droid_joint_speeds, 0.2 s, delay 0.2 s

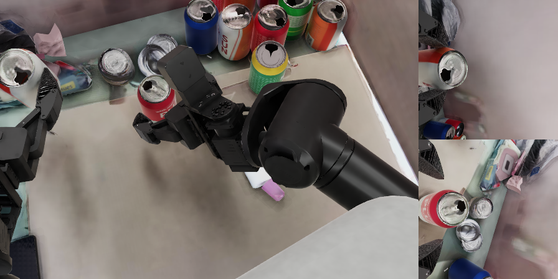R joints -23 -15 39 -102 -43 55 -28, 525 17 100, 67 31 -67, 42 -91 0, 92. L joints 8 9 3 -132 8 45 -12, 535 198 264, 94 -25 -25, -26 -97 0, 62. Camera 147 35 885, 33 -9 -94, -27 -96 0

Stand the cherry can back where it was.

[0.02, -0.05, -0.24, -0.45, -0.84, 0.43, -0.77, 0.00, 0.00, 0.00, 0.00, 0.00, 0.00, 0.00, 0.00, 0.77]
